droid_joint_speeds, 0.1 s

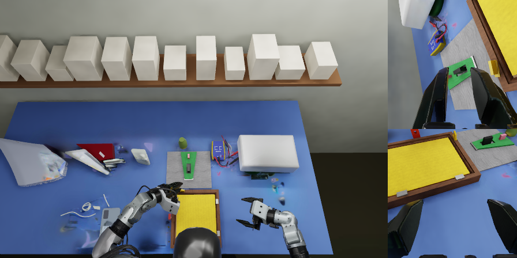R joints -4 -64 -1 -11 38 5 64, 226 -156 94, 26 82 -50, 95 -31 -1, 75. L joints -35 70 -26 -17 5 -11 -39, 302 88 113, 47 -68 -56, -55 26 -79, 24. Camera 49 15 1095, 46 2 -89, 4 -100 -1

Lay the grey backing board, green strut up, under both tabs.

[0.00, 0.00, 0.00, 0.00, 0.00, 0.00, 0.00, 0.08, -0.13, -0.57, 0.08, 0.16, -0.59, 0.96, 0.09, 0.67]
